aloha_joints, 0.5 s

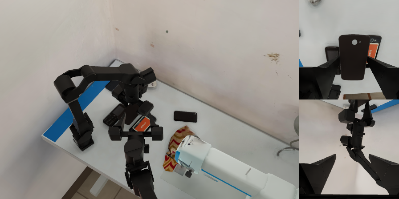R joints 70 57 21 36 20 177, 175 68 252, 65 76 1, -75 65 -5, 86. L joints -6 88 55 -57 0 -21, 246 201 67, 0 0 -100, 25 -97 0, 66. Camera -138 -379 1133, 37 44 -82, 77 -63 0
[-0.109, 1.539, 0.958, -0.992, 0.002, -0.360, 0.77, 1.215, 0.991, 0.366, 0.636, 0.357, 3.085, 1.00]

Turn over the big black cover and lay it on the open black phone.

[-0.226, 1.593, 0.981, -0.956, -0.002, -0.465, 0.73, 1.217, 0.988, 0.366, 0.634, 0.357, 3.083, 0.99]
